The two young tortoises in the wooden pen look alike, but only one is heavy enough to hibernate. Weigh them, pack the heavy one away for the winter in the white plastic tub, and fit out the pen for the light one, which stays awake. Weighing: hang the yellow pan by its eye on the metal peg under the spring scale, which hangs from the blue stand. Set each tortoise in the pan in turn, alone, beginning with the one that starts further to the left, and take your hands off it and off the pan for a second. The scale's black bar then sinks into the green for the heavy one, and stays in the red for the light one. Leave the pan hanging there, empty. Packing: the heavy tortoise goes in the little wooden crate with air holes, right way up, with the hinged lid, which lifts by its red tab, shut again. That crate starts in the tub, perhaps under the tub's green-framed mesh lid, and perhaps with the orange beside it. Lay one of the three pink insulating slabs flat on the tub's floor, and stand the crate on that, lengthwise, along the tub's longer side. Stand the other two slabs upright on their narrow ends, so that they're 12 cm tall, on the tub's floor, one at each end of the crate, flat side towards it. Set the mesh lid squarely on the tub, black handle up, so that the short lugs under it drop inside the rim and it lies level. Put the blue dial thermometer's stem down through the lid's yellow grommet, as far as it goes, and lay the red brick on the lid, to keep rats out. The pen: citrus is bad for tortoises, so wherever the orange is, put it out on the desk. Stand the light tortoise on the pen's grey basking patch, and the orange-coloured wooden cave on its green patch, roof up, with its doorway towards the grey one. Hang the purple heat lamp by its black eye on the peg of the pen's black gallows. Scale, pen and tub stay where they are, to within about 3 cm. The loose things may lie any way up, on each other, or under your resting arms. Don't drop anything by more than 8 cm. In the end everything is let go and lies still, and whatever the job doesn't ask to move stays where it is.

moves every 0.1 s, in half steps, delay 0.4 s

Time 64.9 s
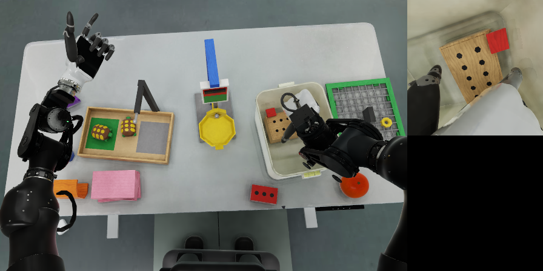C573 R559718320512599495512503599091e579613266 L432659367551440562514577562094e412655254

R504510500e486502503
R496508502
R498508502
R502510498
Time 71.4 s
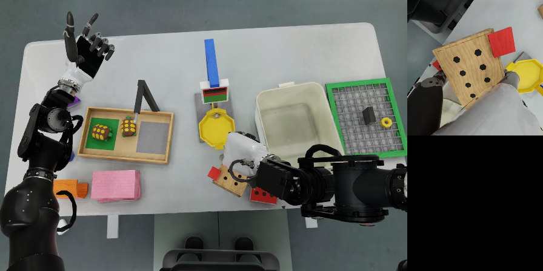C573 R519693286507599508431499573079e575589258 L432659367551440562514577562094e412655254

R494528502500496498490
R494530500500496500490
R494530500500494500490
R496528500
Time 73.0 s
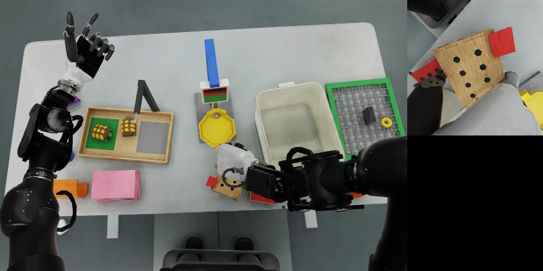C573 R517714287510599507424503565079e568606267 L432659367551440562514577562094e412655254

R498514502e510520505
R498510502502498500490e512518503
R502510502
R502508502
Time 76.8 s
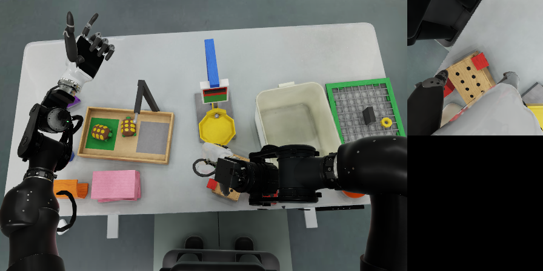C573 R506710282516598488439519577069e563609268 L432659367551440562514577562094e412655254

R481506491492506497500e492526503
R483508489492506497500e496532506
R489514489492508497500
R487512489492508497500
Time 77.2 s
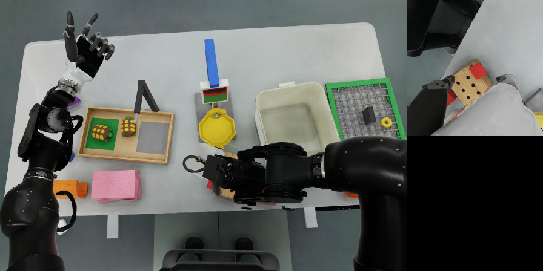C573 R501711280517597481445526580060e560612268 L432659367551440562514577562094e412655254

R489510491494506498500
R488508493494504498500
R490506493494504498500e498524502
R490506493496504500500e502526502
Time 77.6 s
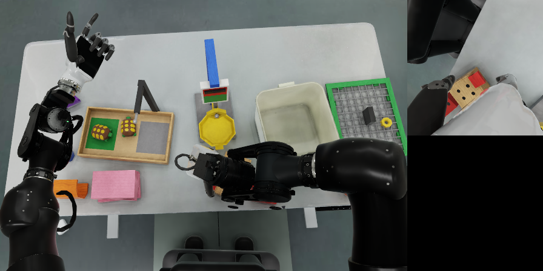C573 R498712279517595475450531581060e558616269 L432659367551440562514577562094e412655254

R501512492494506498500
R503512492494504496500
R500510494496504496500
R500510494494504496500
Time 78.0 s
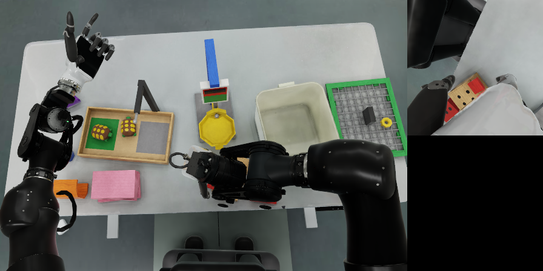C573 R495713278517594471453534582060e556619269 L432659367551440562514577562094e412655254

R500510494494504496500e500524500
R500510494494504496500e502526500
R505514492494504496500
R502512494496504496500
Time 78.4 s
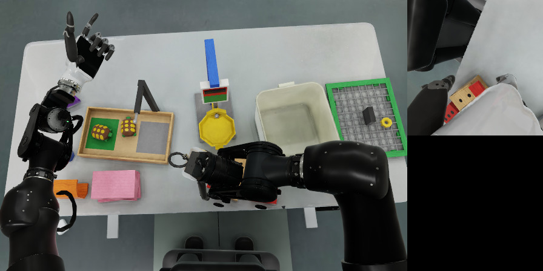C573 R496715277519593467457538582060e555622269 L432659367551440562514577562094e412655254

R500510494496504496500
R500510494494504496500
R502506496
R502504496
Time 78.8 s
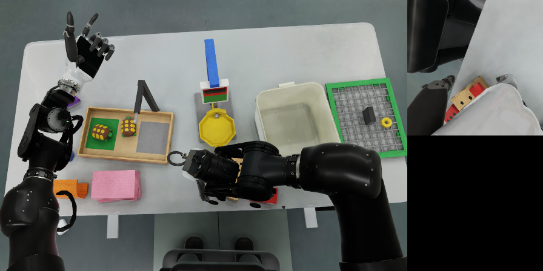C573 R496716276521591464460541582060e554625269 L432659367551440562514577562094e412655254

hold
hold
R510508497
R518516495
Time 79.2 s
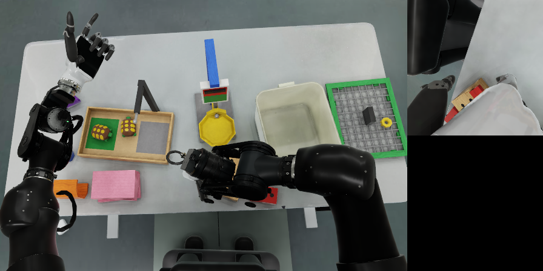C573 R496717275522590462463544582060e553626269 L432659367551440562514577562094e412655254

R518516497
R521510494
R527504492
R531502492
R524502496
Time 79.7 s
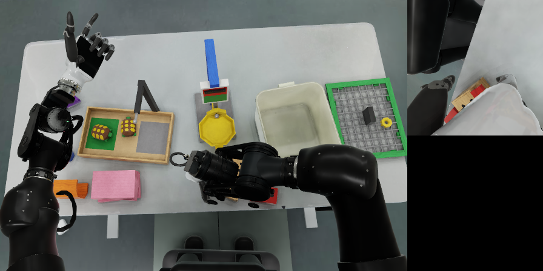C573 R498720274522589461463545581060e555626269 L432659367551440562514577562094e412655254

R514496499e522506502
R506488502e516502501
R504470500
R504450500
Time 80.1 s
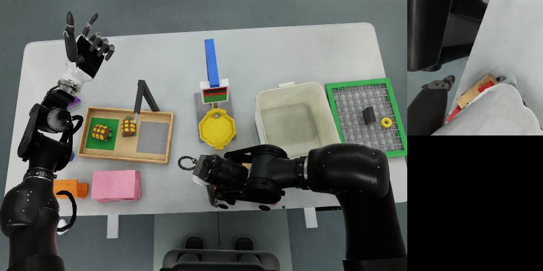C573 R503720272522589461462545581060e559626269 L432659367551440562514577562094e412655254

R508450505
R512460505
R514464503
R514464501e510452497
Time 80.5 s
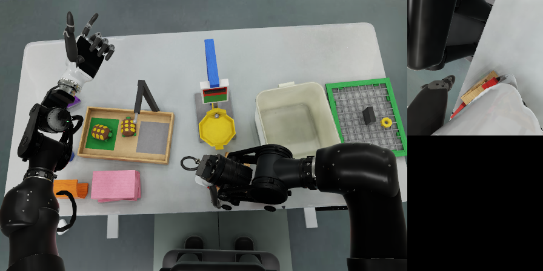C573 R504715271522589460462545581060e562624269 L432659367551440562514577562094e412655254

R518464501e510446495
R518460501
R524462498
R528464496
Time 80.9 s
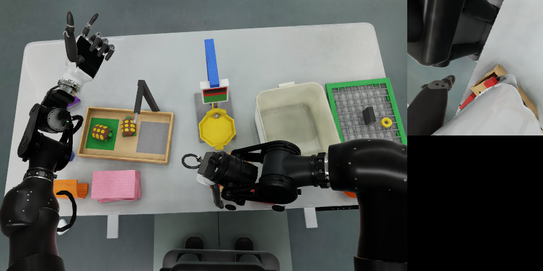C573 R507708270522589460463546581060e565618269 L432659367551440562514577562094e412655254

R533468494
R535472495e527454484
R533478494e521456484
R522480500
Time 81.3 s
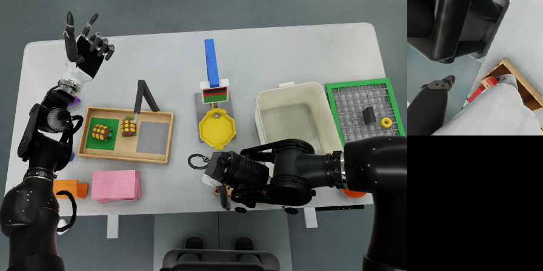C573 R511701269522589461462545581060e568610268 L432659367551440562514577562094e412655254

R520488497
R516492497
R516494497
R516496497e509480491
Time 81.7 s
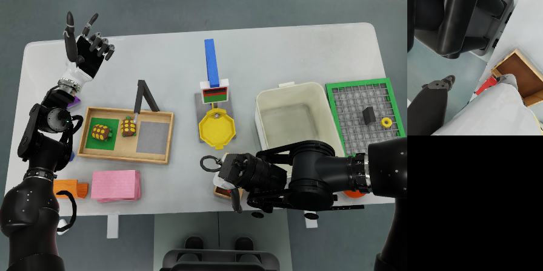C573 R517697267522589461463545581060e573604265 L432659367551440562514577562094e412655254

R516498497e507480490
R510494499
R510496499
R510496499
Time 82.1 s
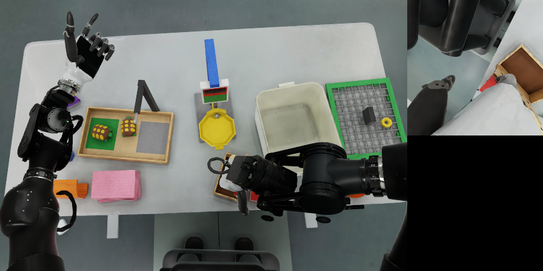C573 R521697266522589460463545581060e576602264 L432659367551440562514577562094e412655254

R508498501
R506500500
R506500500
R508500499e502488494
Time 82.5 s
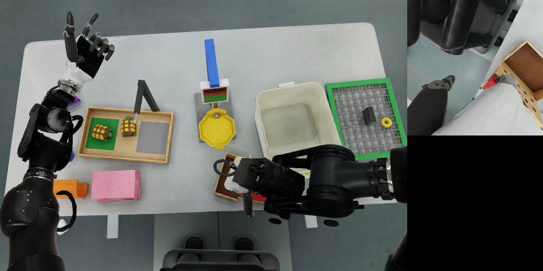C573 R523696265522589461463545581060e578600263 L432659367551440562514577562094e412655254

R508500499e502486494
R506498500
R508500499
R508500499
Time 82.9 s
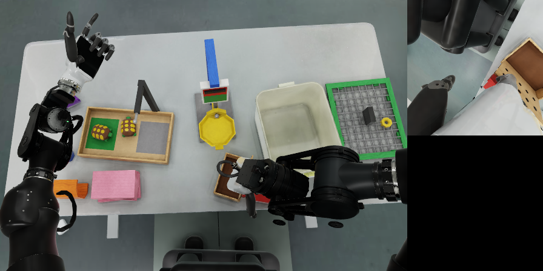C573 R525696264522589461463545581060e579599262 L432659367551440562514577562094e412655254

R508500499
R508500499
R508502499
R506502500
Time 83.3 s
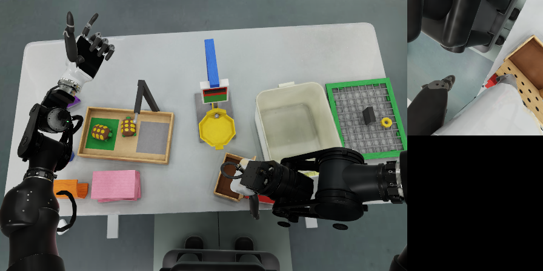C573 R526696264522589461463545581060e580598262 L432659367551440562514577562094e412655254

hold
Re496490496
Re496490498
R498496502
